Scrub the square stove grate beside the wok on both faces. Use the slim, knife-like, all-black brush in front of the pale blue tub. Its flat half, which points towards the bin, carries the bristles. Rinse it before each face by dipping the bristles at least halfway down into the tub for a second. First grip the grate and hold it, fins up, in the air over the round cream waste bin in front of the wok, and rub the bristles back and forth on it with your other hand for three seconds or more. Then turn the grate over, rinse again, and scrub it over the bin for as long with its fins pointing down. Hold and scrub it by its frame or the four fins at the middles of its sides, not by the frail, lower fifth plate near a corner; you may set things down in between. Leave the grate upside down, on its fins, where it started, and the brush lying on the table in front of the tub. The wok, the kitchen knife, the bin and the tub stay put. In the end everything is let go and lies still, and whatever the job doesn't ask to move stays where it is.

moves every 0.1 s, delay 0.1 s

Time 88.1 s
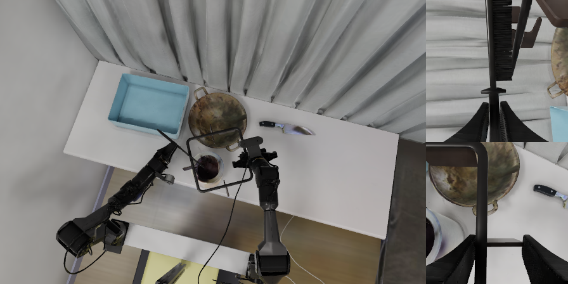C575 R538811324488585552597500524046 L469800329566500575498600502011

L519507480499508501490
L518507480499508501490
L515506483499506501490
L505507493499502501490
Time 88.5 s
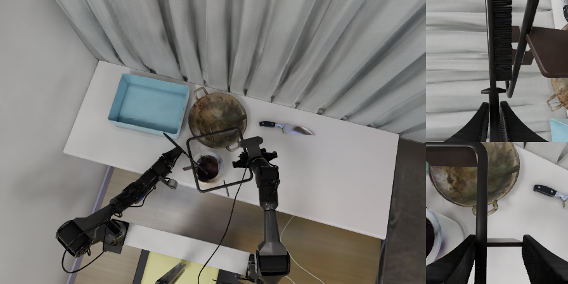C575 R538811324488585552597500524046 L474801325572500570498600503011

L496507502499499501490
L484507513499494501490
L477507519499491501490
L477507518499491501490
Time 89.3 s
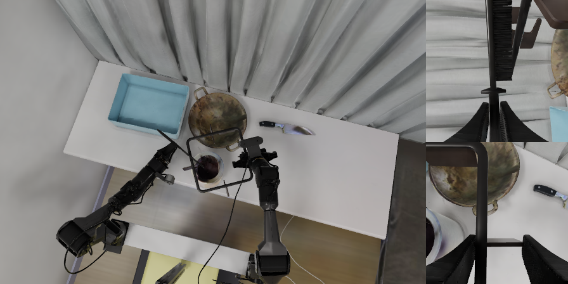C575 R538811324488585552597500524046 L468801330566500575498600502011

L519507480499508501490
L519507479499508502490
L516508482499507502490
L505508492499502502490
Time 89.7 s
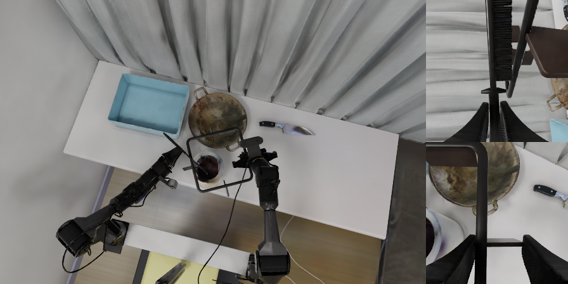C575 R538811324488585552597500524046 L474801325571499570498600502011

L495507501499499501490
L485508512499494501490
L477507518499492501490
L477507518499492501490
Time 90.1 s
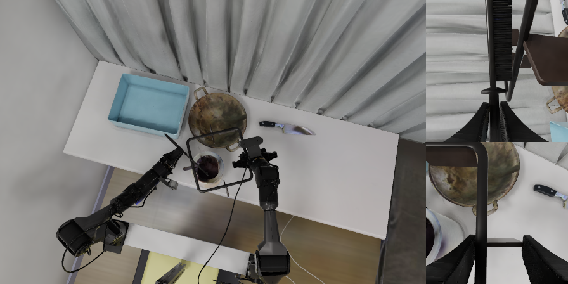C575 R538811324488585552597500524046 L473801325571500571498600502011

L480507515499493501490
L492507504499497501490
L502507496499501502490
L512507487499505502490
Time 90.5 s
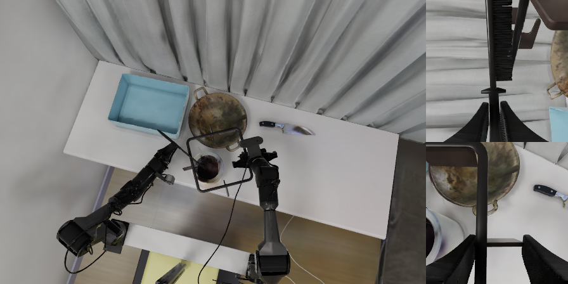C575 R538811324488585552597500524046 L468801329566499575498600502011

L519507480499508502490
L519508480499508502490
L516508482499506501490
L505508493499502501490
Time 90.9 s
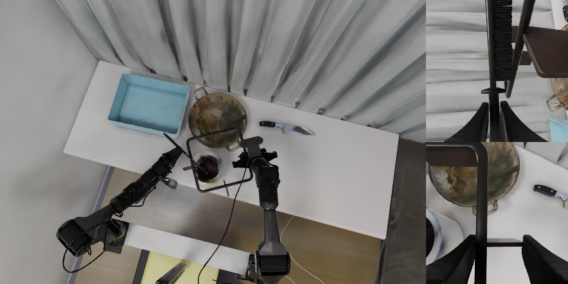C575 R538811324488585552597500524046 L475801324572500569498600502011

L495507502500498501490
L483507513499494502490
L476507519499491502490
L476507519499491502490
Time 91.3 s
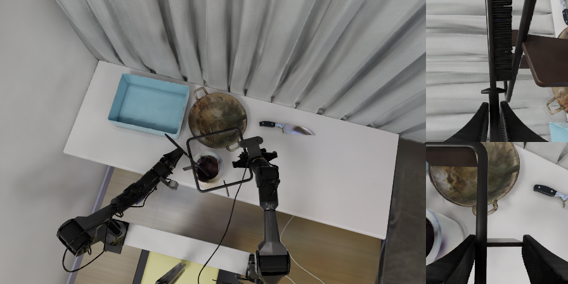C575 R538811324488585551597500524046 L472801326570499572499600503011

L480508515499493502490
L492508505499497502490
L501508496499501502490
L509508489499504502490
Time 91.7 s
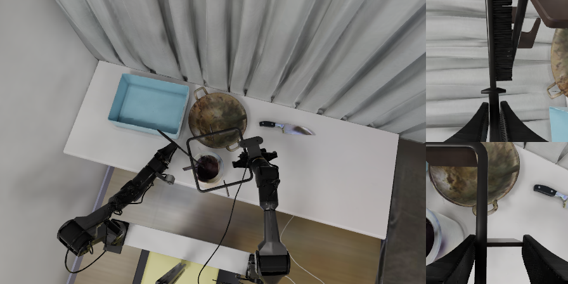C575 R538811324488585551597500524046 L468801330566499575498600503011

L511508487499505502490
L512508487499505502490
L510508488499504502490
L508508490499503502490
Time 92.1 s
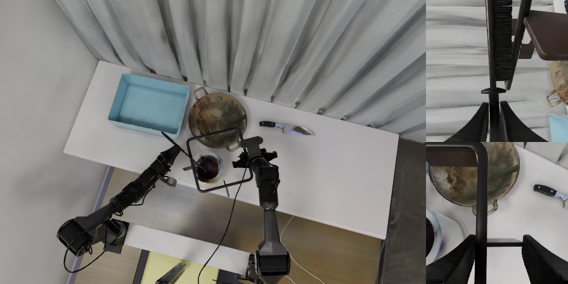C575 R538811324488585551597500524046 L472801326570499571498600503011

L506508491499503502490
L505507492
L505508492499502501490
L505508492499502502490
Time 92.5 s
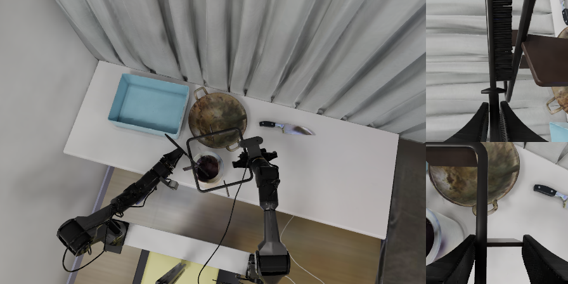C575 R538811324488585551597500524046 L475802324572499569498600503011

L502507495
L500507497
L498507499
L498508499
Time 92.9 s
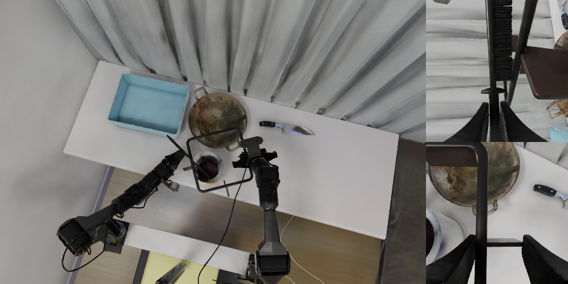C575 R538811324488585551597500524046 L476802323573499568498600503011

L498508499
L498508499
L498507499
L499506499
L499505499
R500498500 L499504499
R500498500 L499504500
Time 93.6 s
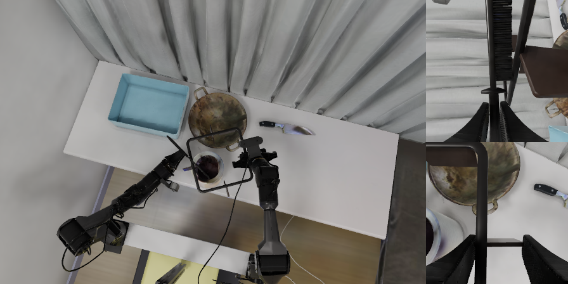C575 R538812324488585551597500524046 L476802323573500568498600503011

R500498500 L499503500
R500497500 L499503500
R500497500 L500503500
R500498500 L500502500
R499498500
R500498500
R500498500
R500498500
R500498500
hold
L500488500
L499475499
R504498499500502501490 L489472510500496500490
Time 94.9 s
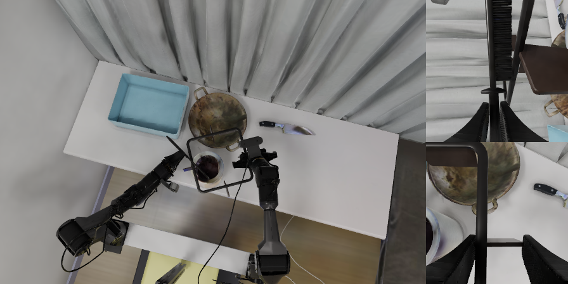C575 R538812324488585551597500524046 L475802322573502568496600502011

R508499499 L480470520501492498490
R511502498499501499490 L474469526503490496490
R516504497499501498490 L470473527504489496490
R519505496498502498490 L468475528504488495490
